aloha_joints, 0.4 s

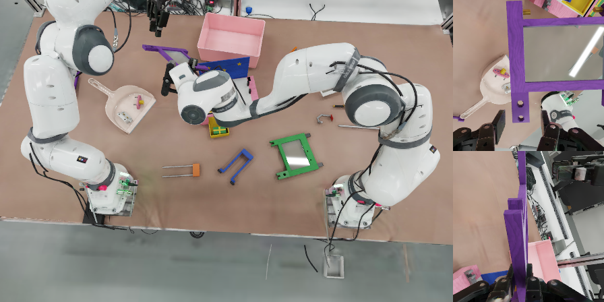R joints 41 37 41 -88 -94 114 42, 398 180 302, 84 18 -51, 54 -29 79, 13. L joints -16 38 -15 -52 8 54 27, 508 316 363, -54 26 -80, -72 -63 29, 44. Camera -207 10 1090, 32 1 -95, 5 -100 1
[-0.284, 0.669, -0.264, -0.913, 0.143, 0.943, 0.479, 0.53, 0.712, 0.646, 0.715, -1.543, -1.637, 1.990, 0.734, 0.15]

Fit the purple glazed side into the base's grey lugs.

[-0.300, 0.697, -0.258, -0.871, 0.179, 0.916, 0.484, 0.53, 0.712, 0.646, 0.715, -1.543, -1.637, 1.990, 0.734, 0.01]
